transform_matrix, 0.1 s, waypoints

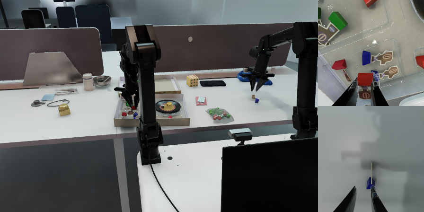R 367 -290 67, 2 4 -100, -2 -100 -4, 23. L 278 344 66, -3 -3 -100, -48 -88 4, 20. Camera -619 366 559, 87 -13 -48, -15 -99 0
right matrix: 0.999 -0.023 0.022 0.367 -0.024 -0.999 0.042 -0.290 0.021 -0.043 -0.999 0.067; gripper: 0.023
left matrix: 0.878 -0.478 -0.028 0.278 -0.479 -0.878 -0.027 0.344 -0.012 0.037 -0.999 0.066; gripper: 0.020

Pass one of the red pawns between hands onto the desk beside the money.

right matrix: 0.999 -0.047 0.028 0.350 -0.049 -0.995 0.086 -0.258 0.023 -0.087 -0.996 0.083; gripper: 0.024
left matrix: 0.876 -0.476 -0.073 0.276 -0.481 -0.872 -0.091 0.305 -0.020 0.115 -0.993 0.085; gripper: 0.008
